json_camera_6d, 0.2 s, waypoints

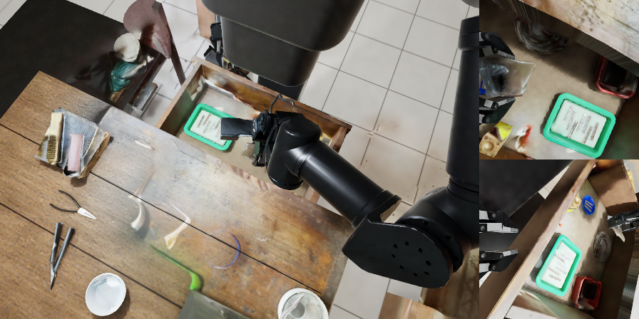R -39 -312 894, 9 85 51, -99 13 -4, 26. L 51 -21 791, -20 28 94, 3 -96 29, 55. Camera 691, 0 -30 -96
{"right": {"position": [-0.039, -0.312, 0.894], "rotation": [0.098, 0.503, -0.858, -0.991, 0.131, -0.037], "gripper": 0.026}, "left": {"position": [0.051, -0.021, 0.791], "rotation": [-0.980, -0.085, -0.182, 0.029, -0.956, 0.291], "gripper": 0.055}}

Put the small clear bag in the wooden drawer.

{"right": {"position": [-0.039, -0.312, 0.894], "rotation": [0.099, 0.504, -0.858, -0.991, 0.132, -0.036], "gripper": 0.027}, "left": {"position": [0.045, -0.009, 0.850], "rotation": [-0.981, -0.088, -0.176, 0.033, -0.955, 0.293], "gripper": 0.030}}
